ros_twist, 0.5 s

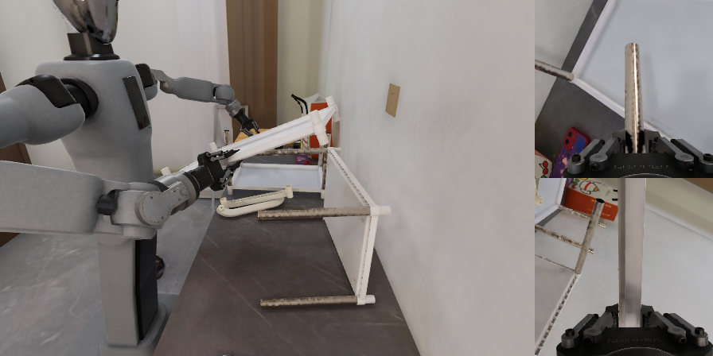R 400 -149 389, 48 88 7, -39 14 91, 21. L 391 647 182, 63 -6 -78, -72 -44 -54, 21. Camera 514 -856 646, -5 91 -41, 100 6 0

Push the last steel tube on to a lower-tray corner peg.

right_twist: {linear: {x: 0.000, y: 0.000, z: 0.000}, angular: {x: 0.00, y: 0.00, z: 0.00}}
right_gripper: {position: 0.000}
left_twist: {linear: {x: -0.086, y: 0.016, z: 0.078}, angular: {x: 0.81, y: -0.05, z: -0.67}}
left_gripper: {position: 0.000}
